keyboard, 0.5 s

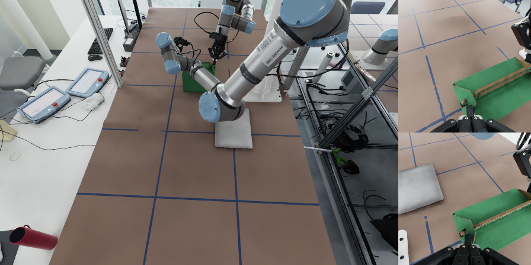R 94 824 1135, -25 85 -47, -88 1 47, 0. L -104 823 1102, 25 85 47, 88 0 -47, 0. Camera 1013, 0 82 58, 100 1 0

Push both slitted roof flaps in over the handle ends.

R> d21 r60 s1 L> a21 r58 w1 z40
